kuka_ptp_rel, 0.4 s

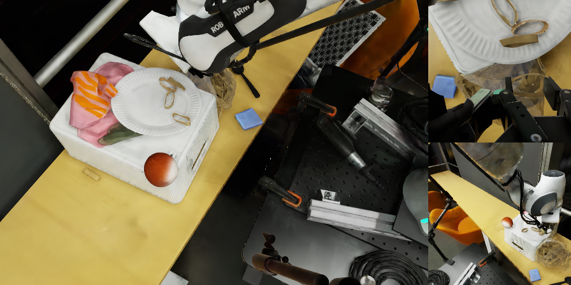R joints 18 28 -20 -119 16 156 95, 637 -29 251, 19 -4 -98, 93 -30 20, 41. Camera 333 414 945, 19 -36 -91, -88 -47 0

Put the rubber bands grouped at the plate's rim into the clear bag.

PTP_REL {A1 3.31, A2 -3.53, A3 -2.18, A4 -11.80, A5 5.49, A6 15.02, A7 8.63}
GRIP(26.2)
